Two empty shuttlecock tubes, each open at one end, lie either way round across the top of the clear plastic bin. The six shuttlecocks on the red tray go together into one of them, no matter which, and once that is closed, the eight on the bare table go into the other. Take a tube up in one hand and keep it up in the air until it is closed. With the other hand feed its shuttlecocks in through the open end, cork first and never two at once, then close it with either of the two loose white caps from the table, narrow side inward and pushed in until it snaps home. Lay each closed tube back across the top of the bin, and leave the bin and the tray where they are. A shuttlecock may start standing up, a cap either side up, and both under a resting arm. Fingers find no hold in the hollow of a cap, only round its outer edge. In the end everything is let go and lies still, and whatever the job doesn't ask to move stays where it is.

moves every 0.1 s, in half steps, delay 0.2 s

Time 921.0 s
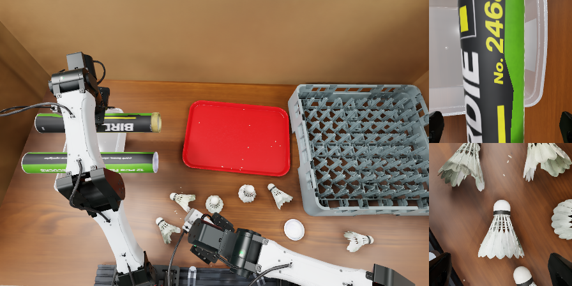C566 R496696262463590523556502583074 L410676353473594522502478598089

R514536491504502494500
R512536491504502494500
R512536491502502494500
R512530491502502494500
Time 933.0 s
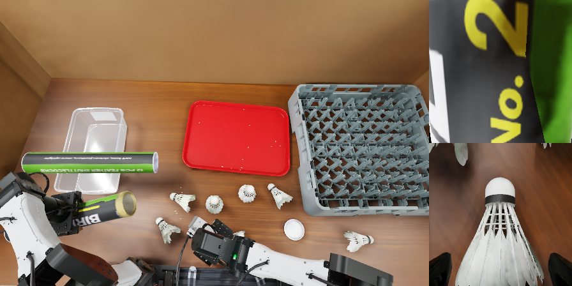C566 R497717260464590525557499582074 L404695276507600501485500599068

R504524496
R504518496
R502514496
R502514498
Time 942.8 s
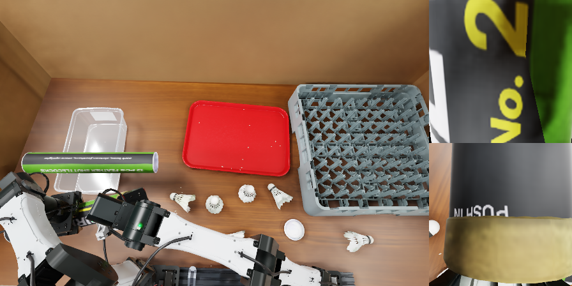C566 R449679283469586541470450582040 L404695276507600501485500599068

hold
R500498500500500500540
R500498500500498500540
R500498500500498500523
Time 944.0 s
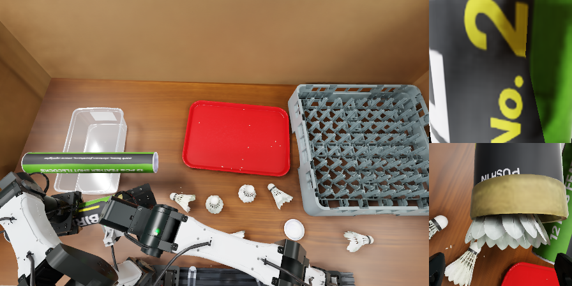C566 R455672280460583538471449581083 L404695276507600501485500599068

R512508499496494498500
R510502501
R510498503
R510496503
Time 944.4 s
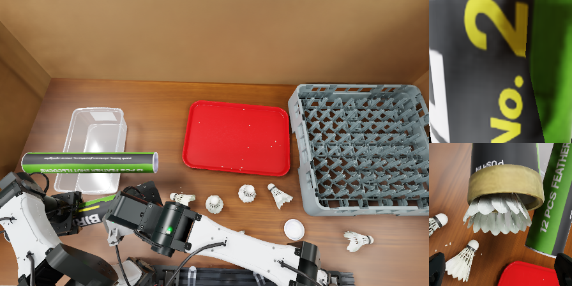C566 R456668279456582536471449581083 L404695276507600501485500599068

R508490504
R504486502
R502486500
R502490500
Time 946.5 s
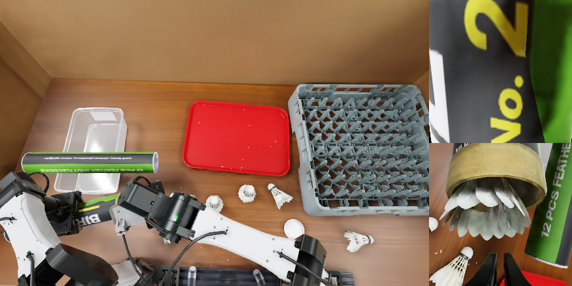C566 R453674286450580535473448581008 L404695276507600501485500599068

R457532478
R477518487
R507484488498500502500
R533466480496498504500
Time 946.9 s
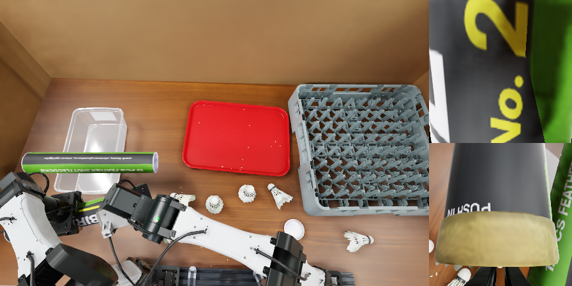C566 R446677284450580533470449581008 L404695276507600501485500599068

R561450481496496506500
R573428482497494514500
R550440491499494514500
R524470495498496506500
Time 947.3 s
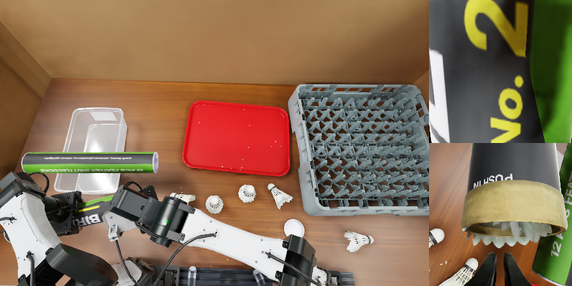C566 R454672281449580531471450581008 L404695276507600501485500599068

R502502492
R496520492496496496500
R498520492496496496500
R498520492496496496500
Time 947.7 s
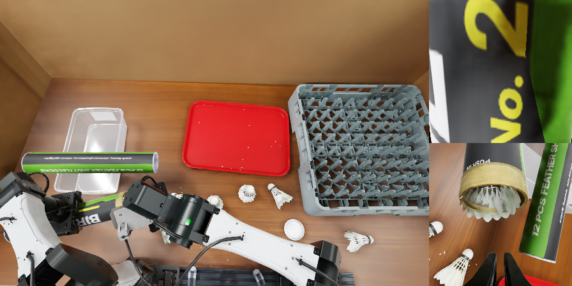C566 R458666282444577531473448581008 L404695276507600501485500599068

R496516496
R496512498
R498512500
R498510500
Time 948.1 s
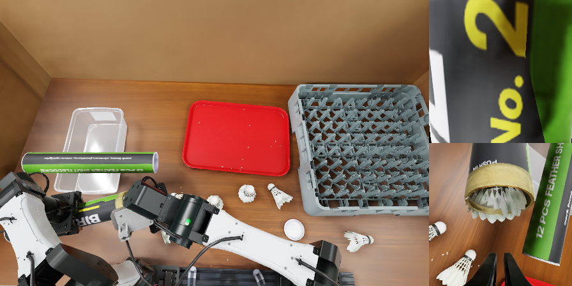C566 R458667281444578529471449581008 L404695276507600501485500599068

R498510500
R498510500
R498506500
hold
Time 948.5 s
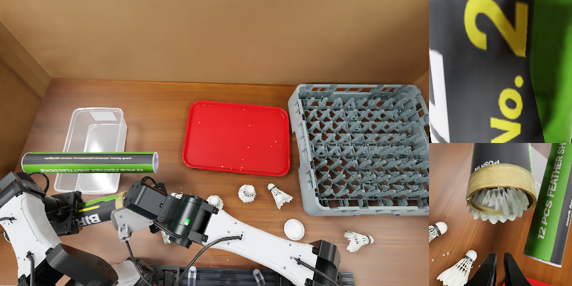C566 R457668281445578529471449581008 L404695276507600501485500599068

hold
hold
hold
R513516509490514501540
R525534519480526501540
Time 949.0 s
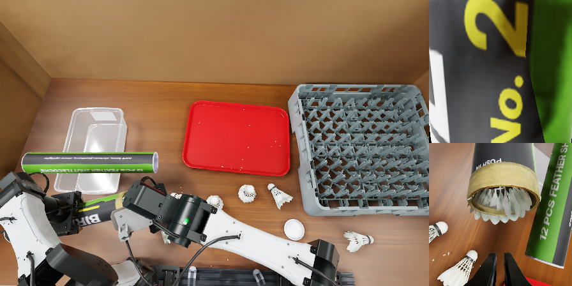C566 R457668281445578529471450581008 L404695276507600501485500599068

R539552526472536501540
R544554532468542504526
R543546528466544506514
R541536524466546508500
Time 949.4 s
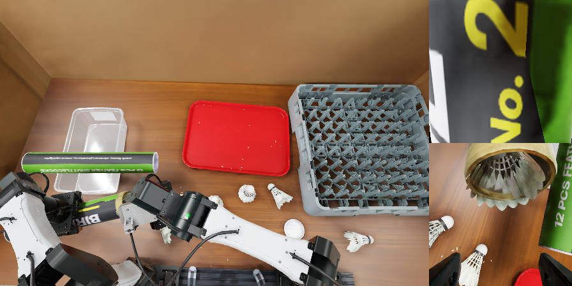C566 R462675283450582527478458588066 L404695276507600501485500599068

R541534520466546510500
R541532518468546510500
R543530514468548510500
R543524514471548512500
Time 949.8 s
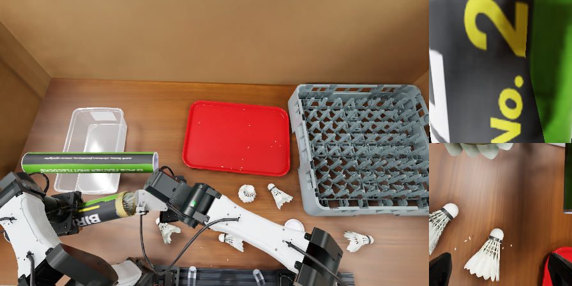C566 R469685287457587523498473596073 L404695276507600501485500599068

R545522512471548512500
R545516512473548511500
R528494509481536511500
R514492503491524513500
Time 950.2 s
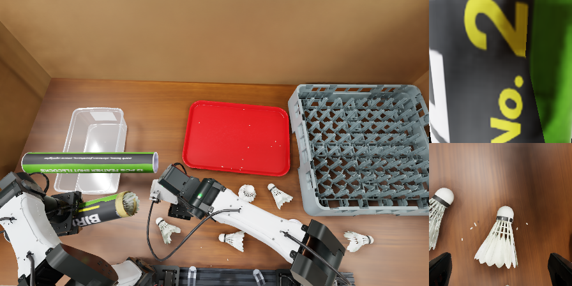C566 R477695289463591518521489597073 L404695276507600501485500599068

R506496502497516512500
R508504500497512510500
R508500502498510508500
R504496504498508508500
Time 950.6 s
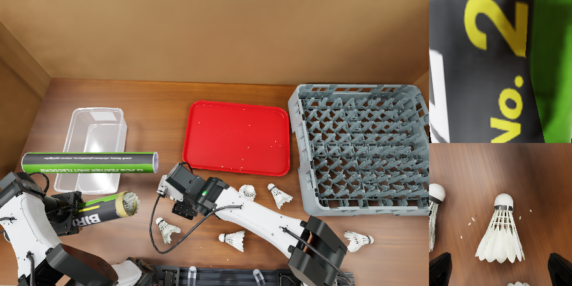C566 R480701289464592516533497594073 L404695276507600501485500599068

R504494504500508508500
R504494506500508508500
R506498504500508506500
R504498506500506506500
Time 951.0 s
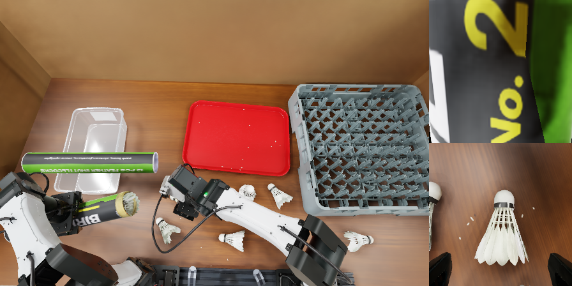C566 R480704289463592516535498594073 L404695276507600501485500599068

R504496504500506506500
R502492504500506504500
R502490504500506504500
R500488504500504504500
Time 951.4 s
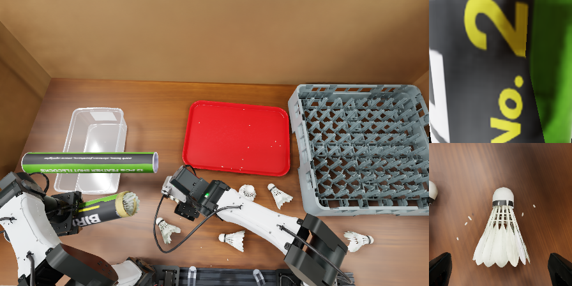C566 R480705289463591516536498593073 L404695276507600501485500599068

R502488504500504504500
R500488504500504504500
R500488504
R500488504
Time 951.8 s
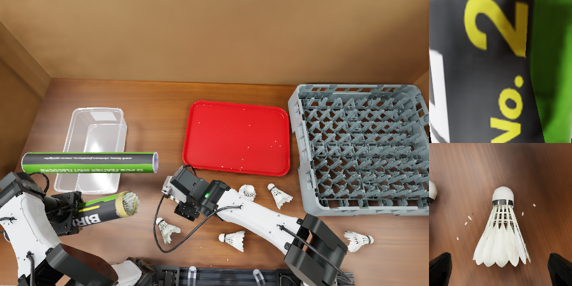C566 R481705289463591516537499593073 L404695276507600501485500599068

R500488502
R500488502
R500490500
R498490500
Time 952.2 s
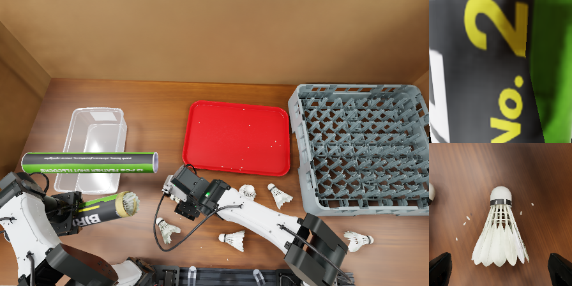C566 R481705290463591516538499592073 L404695276507600501485500599068

R500496500
hold
hold
hold
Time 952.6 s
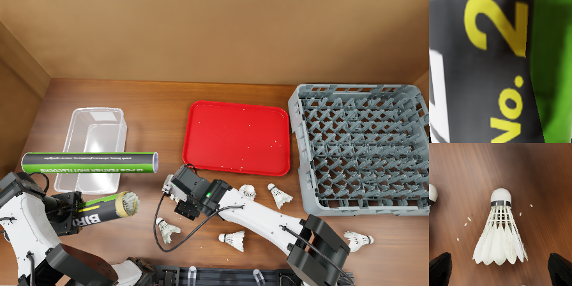C566 R481704290462591517538499592073 L404695276507600501485500599068

R498528500500502500500
R498550500500504500500
R504566496
R508558494496504494500
R508562492496504492500
R506566494496504492500
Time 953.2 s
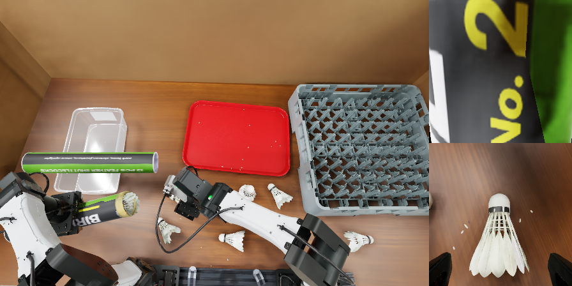C566 R480707291458589519539499592073 L404695276507600501485500599068

R508572492495504490500
R508570492495502488500
R508564492495502488500
R508558494495502488500
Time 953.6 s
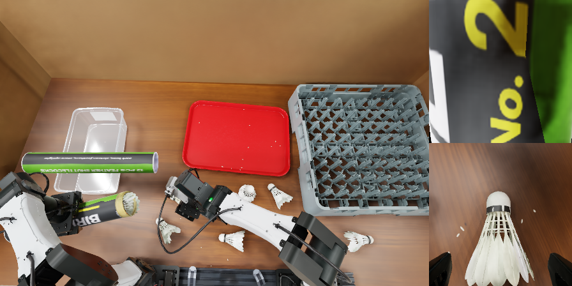C566 R480711291457588520541500591073 L404695276507600501485500599068

R508556494497502488500
R508556494497502490500
R508556494497502490500
R510552491495502488500
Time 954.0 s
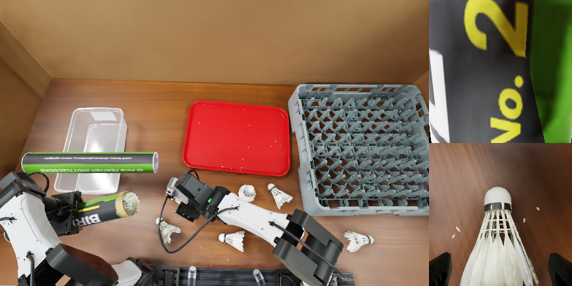C566 R479715291457588520542500591073 L404695276507600501485500599068

R510546491495502488500
R508542492497500488500
R508540494497500490500
R508540494497500490500
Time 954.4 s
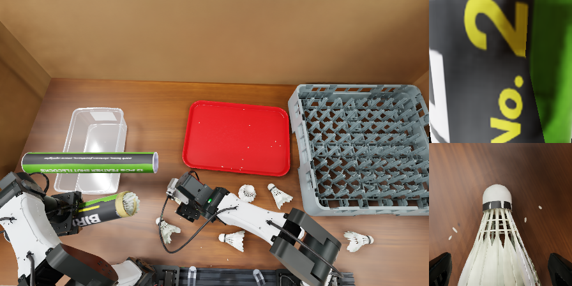C566 R479716291458588520542500591073 L404695276507600501485500599068

R508540494497500488500
R508532494497500490500
R504516496
R498504496
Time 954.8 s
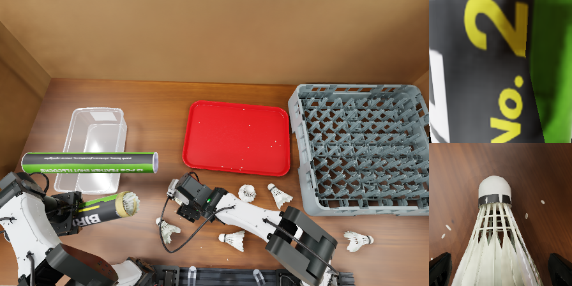C566 R480720290460590519543500590073 L404695276507600501485500599068

R498502494
R498500494
hold
hold
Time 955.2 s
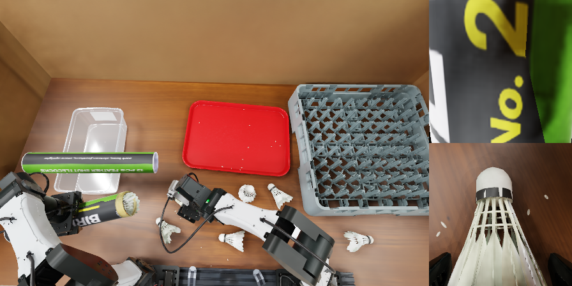C566 R481721290462591519543499590073 L404695276507600501485500599068

hold
hold
R498498502500500502464
R498498502500500502464
R498498502500500500483
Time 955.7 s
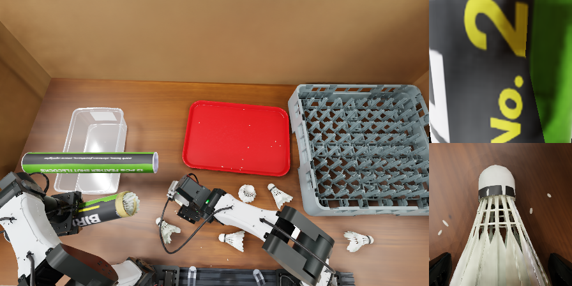C566 R481721290462591518543499590064 L404695276507600501485500599068

R498498502
R498496502
R498496502
R488458509504500506506
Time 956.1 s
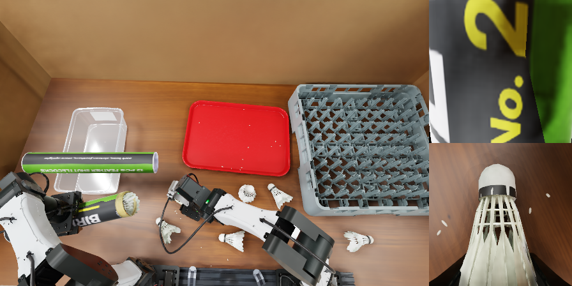C566 R481721290462591519543499590041 L404695276507600501485500599068

R479420513509498510500
R478400509510490505500
R476384503514482503500
R464380504520474505500
R456388508524468507500
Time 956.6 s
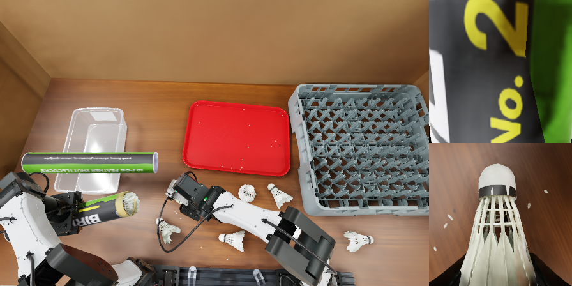C566 R482717289466593516542499591041 L404695276507600501485500599068

R466416510522474507500
R480440509518484507500
R490456507512490505500
R492458506510494507500
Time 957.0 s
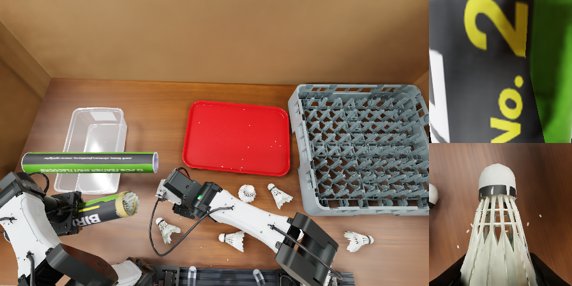C566 R477707289464592517530494595041 L404695276507600501485500599068

R490456507510496507500
R490456507511496509500
R490460507508496508500
R492472504506498506500
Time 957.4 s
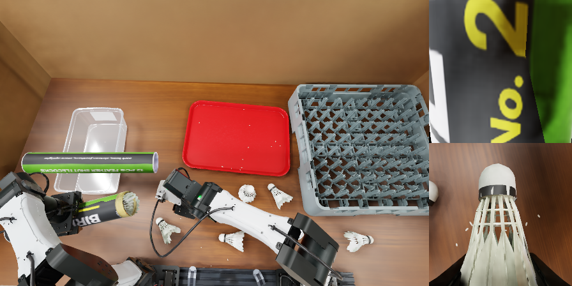C566 R477706289465592518528492596041 L404695276507600501485500599068

R494488502
hold
hold
hold
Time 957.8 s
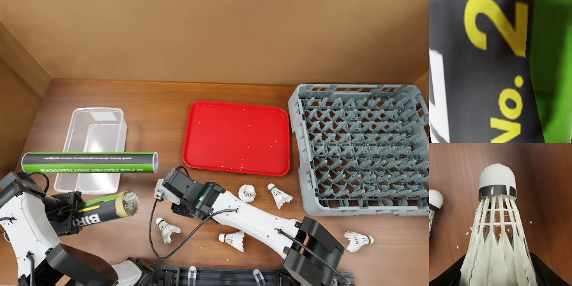C566 R476702290462590521527490596041 L404695276507600501485500599068

hold
R496476502508488496500
R492448502517476489500
R488426503525466487500
R488418503531462484500
R498418500531460482500
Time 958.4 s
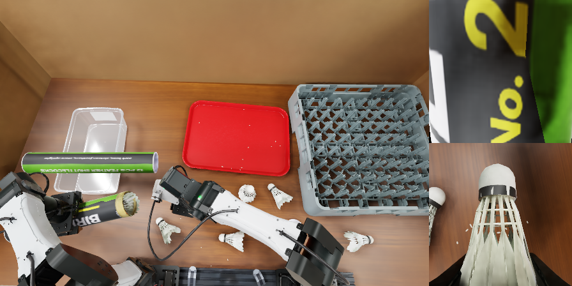C566 R476697290463590522521485597041 L404695276507600501485500599068

R502416500533458480500
R506414500533458480500
R506414498533458480500
R490428493531462480500
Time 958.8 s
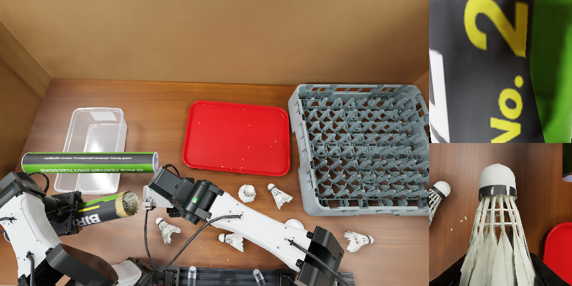C566 R475684289466590528498470595041 L404695276507600501485500599068

R469442490529464482500
R445480489519476487500
R430530494509488486500
R428570496499496482500
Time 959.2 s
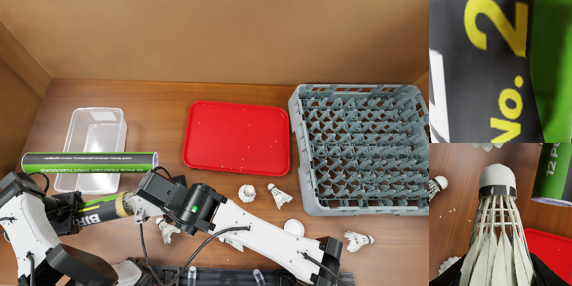C566 R470665286462585537477453585041 L404695276507600501485500599068

R448574497497500482500
R456558496497502488500
R460544498498504492500
R460542498498506494500
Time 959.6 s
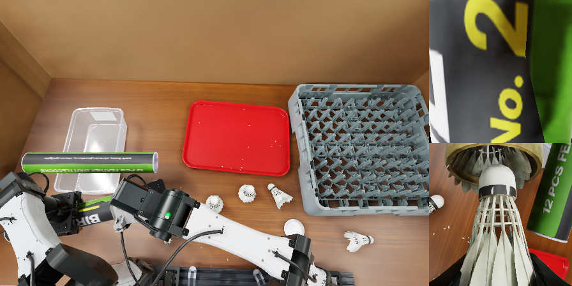C566 R460671285466587536471453584041 L404695276507600501485500599068

R466552498496506492500
R474554497495506490500
R480552499493506490500
R482548499496506492500
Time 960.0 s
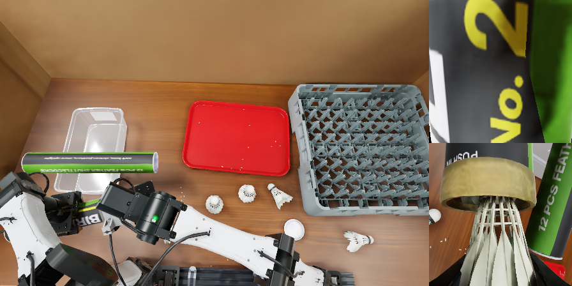C566 R453671284465586537472452583041 L404695276507600501485500599068

R482548501496506492500
R482550499495506490500
R482552499495504490500
R488552499496504492500
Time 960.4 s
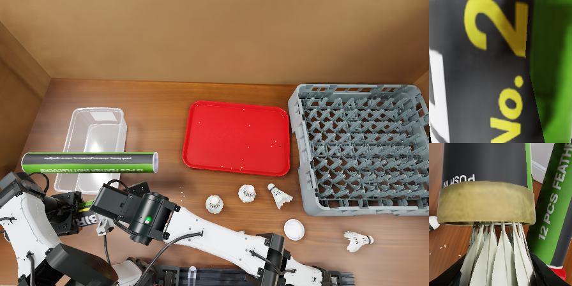C566 R451672284465586537472452583041 L404695276507600501485500599068

R494548500495504490500
R498546500493506490500
R498546502495506490500
R498548502496504492500
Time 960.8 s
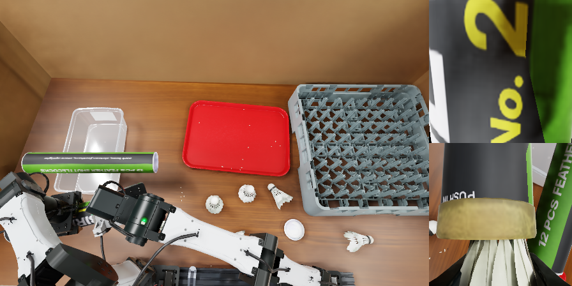C566 R449672284465586537472452583041 L404695276507600501485500599068

R500548500495504490500
R502546500495504490500
R504538500496502492500
R504520498
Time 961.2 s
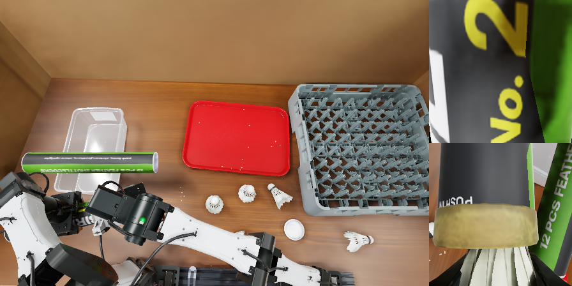C566 R448675284467587537472454584041 L404695276507600501485500599068

R502508500
R500496500
R500494500
R500496500
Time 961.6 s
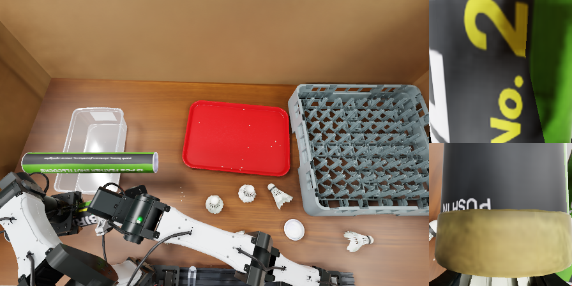C566 R449679284469588536472455585041 L404695276507600501485500599068

R500494500
R502492500
R502492500
R502492500
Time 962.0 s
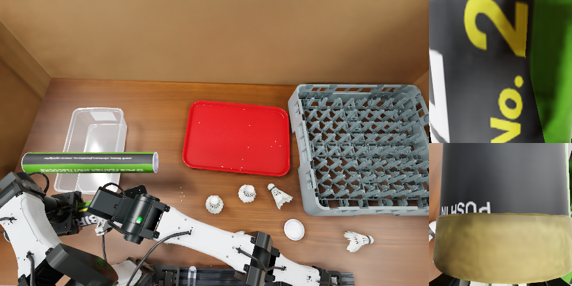C566 R449679284469588536472455585041 L403695276507600501485500599068

R502492500
R502492500
R502492500500500500540
R502492500500500500540
R500492500500500502523
R496488502
R512468493498498508500
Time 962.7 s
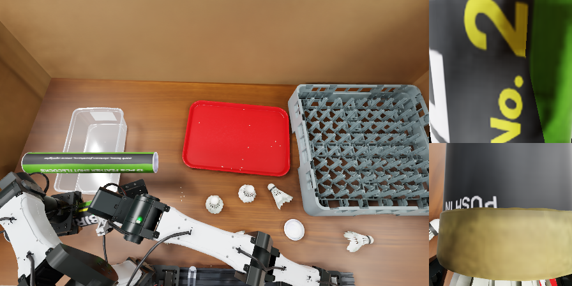C566 R450679284470589536471456585081 L403695276507600501485500599068

R527444485497494514500
R549430483495490520500
R561422485493486524500
R548450494493490516500
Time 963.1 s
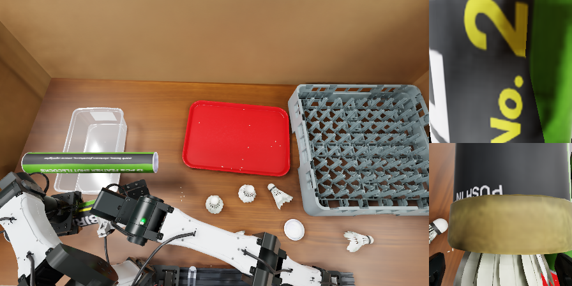C566 R452674281464587535473455585083 L403695276507600501485500599068

R528484501494494504500
R508516502496494498500
R504528500496496494500
R506522502498496494500
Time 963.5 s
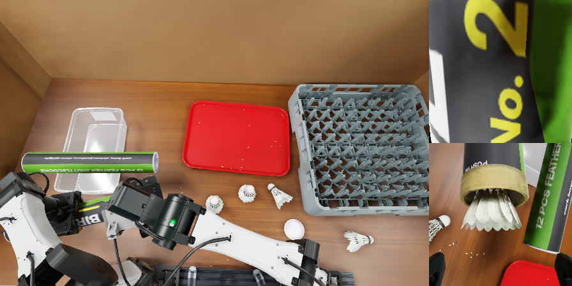C566 R457665281455583532474453585083 L403695276507600501485500599068

R504516504
R504516504
R504512504
R502506504
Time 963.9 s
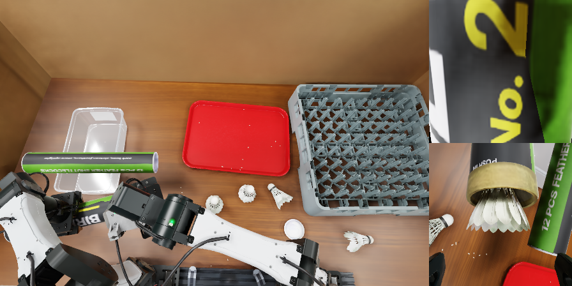C566 R457667280455584531472454584083 L404695276507600501485500599068

R500504502
hold
hold
R498514508498500502460
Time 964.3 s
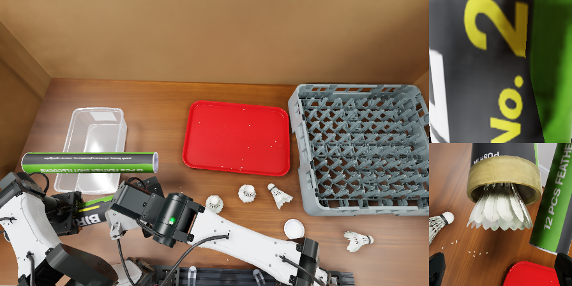C566 R458667281456585530471455584083 L403695276507600501485500599068

R499526516498498506460
R499534518496498504460
R501528516496496504465
R476514505498496506477
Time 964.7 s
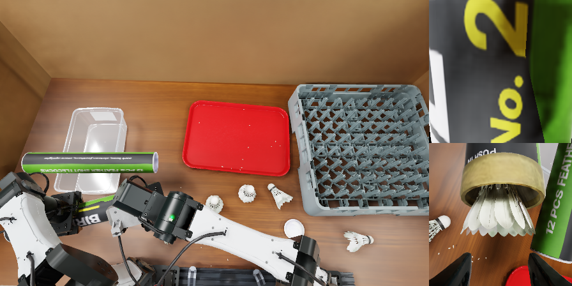C566 R457672283455584530472455585038 L403695276507600501485500599068

R458516494498496504494
R433520487
R413528486
R431522480
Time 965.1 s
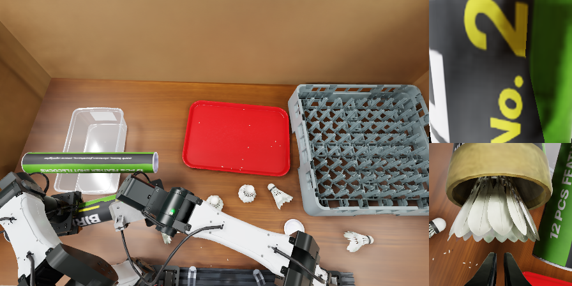C566 R453676286453583529473455585008 L403695276507600501485500599068

R457512480
R479496489
R509468489500502506500
R537450484500500506500
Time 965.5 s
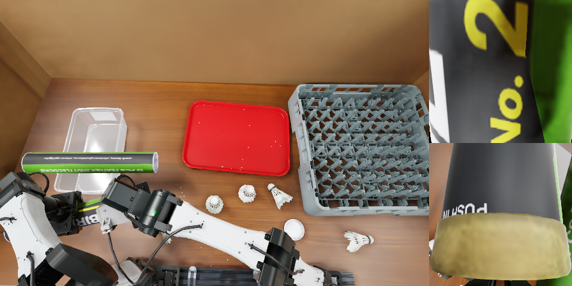C566 R446679284453584527470456585008 L403695276507600501485500599068

R565432483499498510500
R575406486499496518500
R554418495499496518500
R526448499501498512500
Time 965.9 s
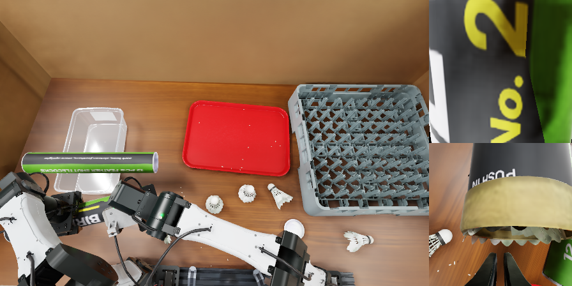C566 R453677281453584526470457585008 L404695276507600501485500599068

R504484494
R499504490
R500498492
R498494492
